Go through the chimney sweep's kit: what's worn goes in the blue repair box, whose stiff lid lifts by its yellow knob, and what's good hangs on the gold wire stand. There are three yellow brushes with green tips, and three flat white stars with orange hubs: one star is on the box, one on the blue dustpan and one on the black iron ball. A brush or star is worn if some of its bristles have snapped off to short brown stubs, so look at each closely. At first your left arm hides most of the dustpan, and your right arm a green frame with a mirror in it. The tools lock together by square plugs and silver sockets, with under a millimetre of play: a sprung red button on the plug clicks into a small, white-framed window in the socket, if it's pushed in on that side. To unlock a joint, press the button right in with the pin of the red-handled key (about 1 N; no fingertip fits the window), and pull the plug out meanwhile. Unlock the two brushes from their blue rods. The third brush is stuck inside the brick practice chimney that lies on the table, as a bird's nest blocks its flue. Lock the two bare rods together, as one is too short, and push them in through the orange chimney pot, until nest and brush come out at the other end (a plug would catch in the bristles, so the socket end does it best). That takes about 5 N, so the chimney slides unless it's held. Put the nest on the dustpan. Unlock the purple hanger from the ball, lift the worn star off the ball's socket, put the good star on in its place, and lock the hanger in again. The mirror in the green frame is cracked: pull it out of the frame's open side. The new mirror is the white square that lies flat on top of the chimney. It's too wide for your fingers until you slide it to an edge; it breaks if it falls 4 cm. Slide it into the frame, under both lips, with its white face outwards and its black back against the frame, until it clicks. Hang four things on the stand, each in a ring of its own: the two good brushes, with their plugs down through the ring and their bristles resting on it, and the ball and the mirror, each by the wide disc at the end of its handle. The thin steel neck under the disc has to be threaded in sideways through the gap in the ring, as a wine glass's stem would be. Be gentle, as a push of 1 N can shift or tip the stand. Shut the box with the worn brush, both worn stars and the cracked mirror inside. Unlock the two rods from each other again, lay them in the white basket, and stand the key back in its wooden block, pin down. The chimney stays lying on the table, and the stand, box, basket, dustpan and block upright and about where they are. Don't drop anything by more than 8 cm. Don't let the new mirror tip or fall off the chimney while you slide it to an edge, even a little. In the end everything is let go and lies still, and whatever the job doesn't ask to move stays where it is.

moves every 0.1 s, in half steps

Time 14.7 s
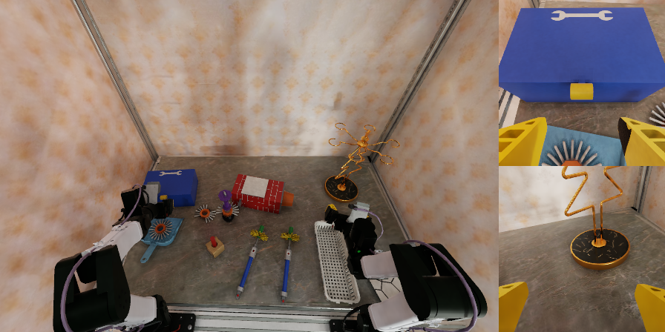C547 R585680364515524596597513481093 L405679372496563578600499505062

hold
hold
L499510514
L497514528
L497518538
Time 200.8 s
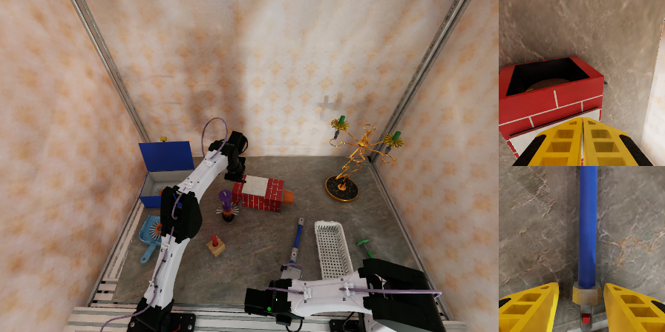C547 R522703298514590541594501465039 L484677403516592537520460589000

R510504500
R508504499
R508504499
R508504499
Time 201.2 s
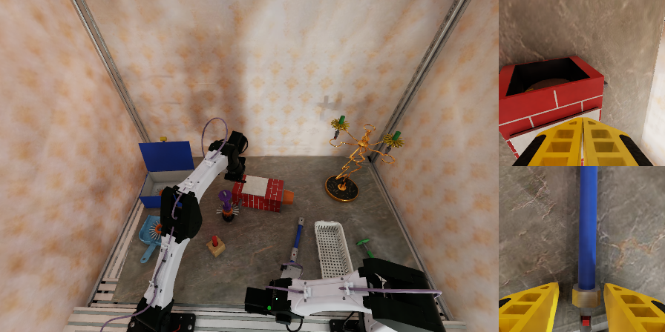C547 R522703299514590541594501466039 L484677403516592537520460589000

R510504497
R508502496
R508504496
R507502498
R505502496
R502500497
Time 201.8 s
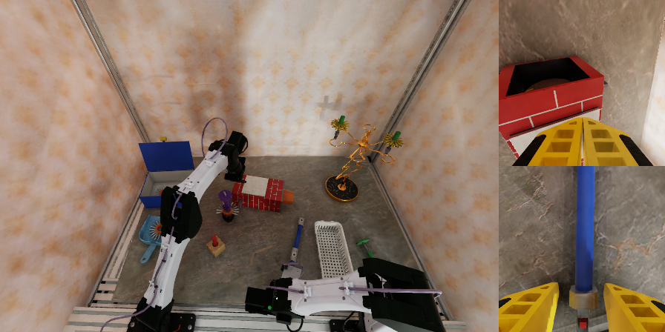C547 R523704298515590541594500466039 L484677403516592537520460589000

hold
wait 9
R503500500500500497469
R503500500500500497469
R503500500501500498485
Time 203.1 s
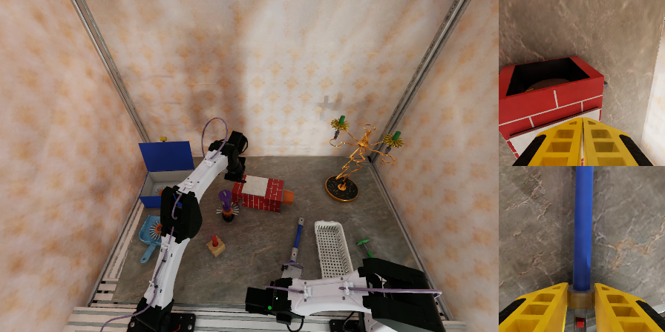C547 R523704298515590541594499466021 L484677403516592537520460589000

R500500500500500500488
R502500501500500500488
R502500501500502500488
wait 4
R500466500
R500430500
R515404516502496501490
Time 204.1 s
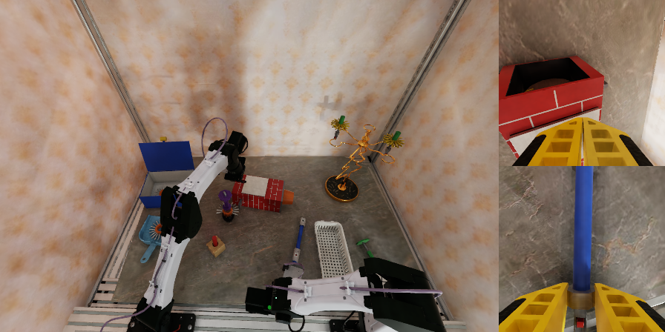C547 R525701297518590539594496465022 L484677403516592537520460589000

R527386534502490507490
R549396551506486505490
R563414556506480499490
R564432554505476496490
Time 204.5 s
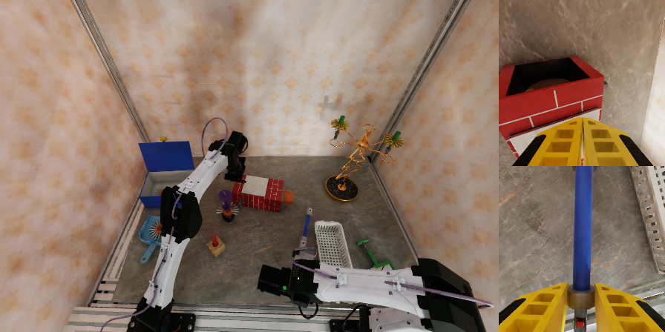C547 R532687304513591538594500467022 L484677403516592537520460589000

R548456540506476495490
R546460539506476495490
R547456544507474498490
R556446556507474500490
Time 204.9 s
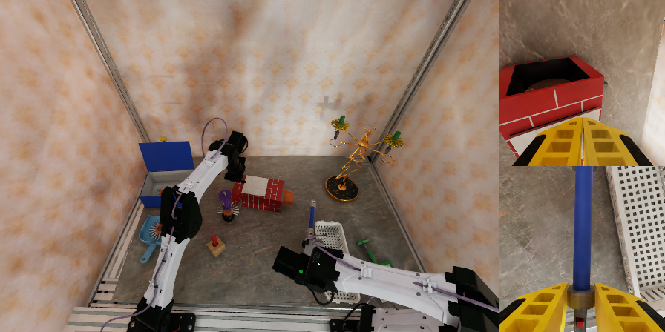C547 R541682309513592538596498473022 L484677403516592537520460589000

R541452545509478501490
R541456539510472500490
R545460537508470499490
R554454544510470503490
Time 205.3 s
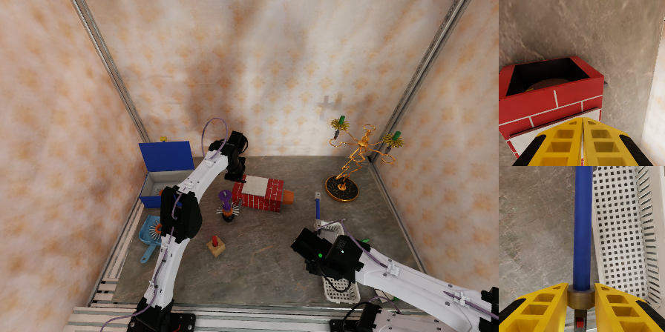C547 R550678314511592537598497479022 L484677403516592537520460589000

R563452543512460504490
R562456538512446504490
R538466530512450504490
R536466526513444502490
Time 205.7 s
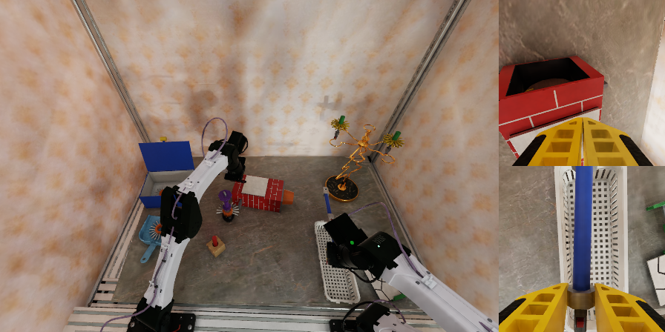C547 R564674316506593536600497492022 L484677403516592537520460589000

R539466528515438503490
R535468530518448506490
R539464531521442505490
R538464535522432507490
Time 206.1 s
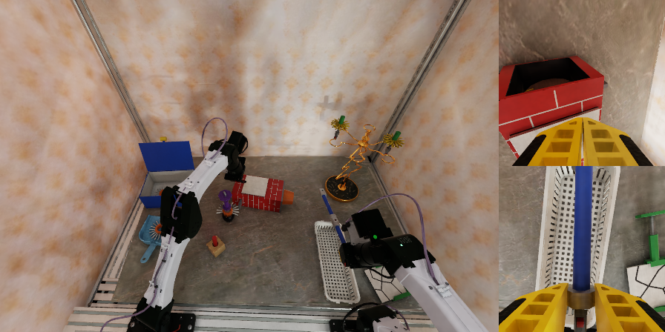C547 R574673316498595532600499508022 L484677403516592537520460589000

R529464538524442508490
R534458552529436501490
R534454565533428499490
R530450567536442499490
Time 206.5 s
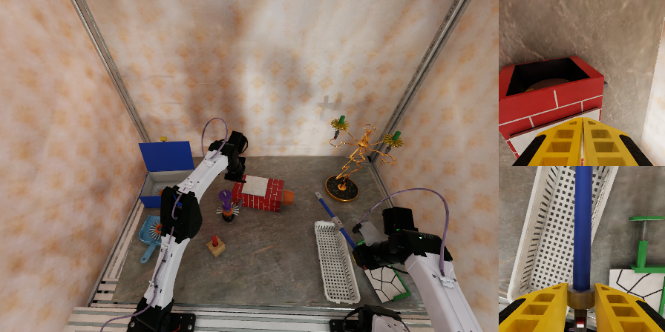C547 R583674316489595528597504526022 L484677403516592537520460589000

R540446581544442490490
R544448589550438482490
R559444605555438478490
R572448619559438474490
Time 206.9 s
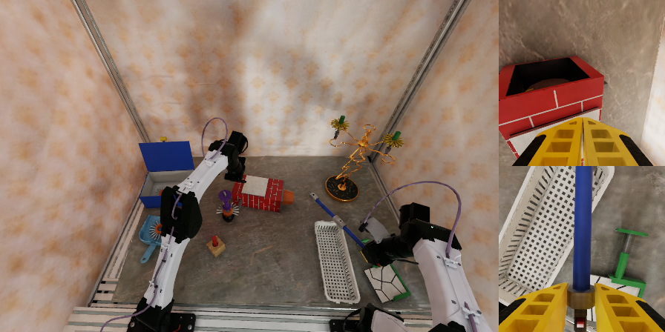C547 R590674320484595528589501546022 L484677403516592537520460589000

R553446611556448477490
R556444613558448475490
R564442616559448474490
R557444606556458477490
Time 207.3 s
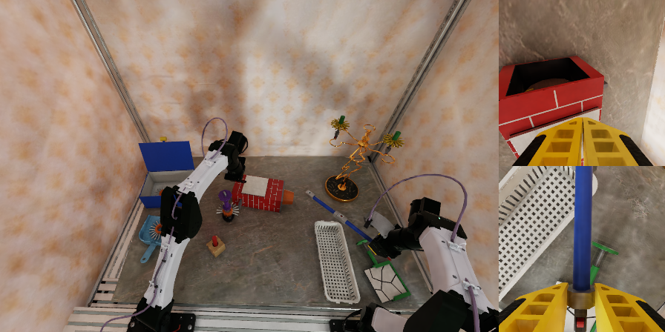C547 R598675328484593533578492562022 L484677403516592537520460589000

R561446609556456474490
R564444613557452472490
R555442604554458477490
R559446612555456476490
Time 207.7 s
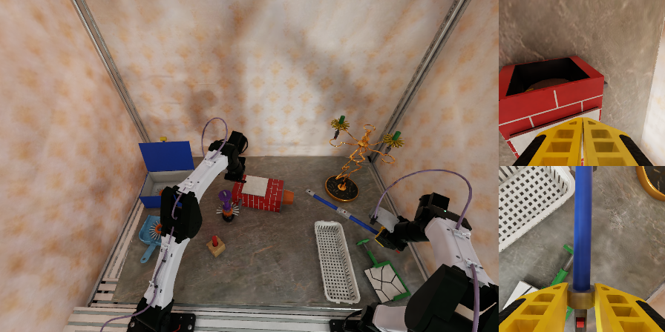C547 R605675335483591538566482573022 L484677403516592537520460589000

R558446617556452474490
R549446605551460478490
R549450613549456481490
R546452617546452484490
